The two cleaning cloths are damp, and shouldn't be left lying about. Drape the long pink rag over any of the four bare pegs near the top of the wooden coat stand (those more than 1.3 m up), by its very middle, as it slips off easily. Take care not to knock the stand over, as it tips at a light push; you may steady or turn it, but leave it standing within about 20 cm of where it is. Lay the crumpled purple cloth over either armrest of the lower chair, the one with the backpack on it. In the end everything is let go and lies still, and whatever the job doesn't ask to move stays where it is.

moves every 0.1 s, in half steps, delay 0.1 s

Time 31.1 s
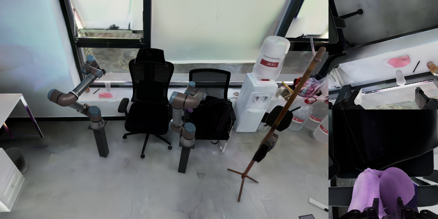C543 R589910706500600501499501400032 L340842750507588548402499518087

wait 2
R500500498
R500498498
R500496498498502500514
R500494500
R500494500498502500520
R500492502500502500520
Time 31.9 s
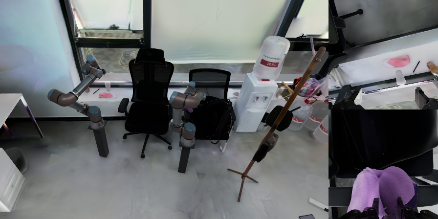C543 R589910705500600500498500400037 L340842750507588548402499518087

R498482500500502500517
R498472500500500500507
R498462500
R500454500500500500507
R500450502500500500505
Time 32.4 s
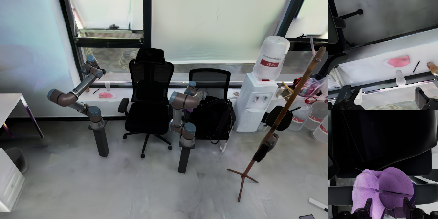C543 R589907705500600500498500400053 L340842750507588548402499518087

R500448502500500500505
R500454502500500500505
R500454502500500500515
R500452500500500500515
R500450500500500500515
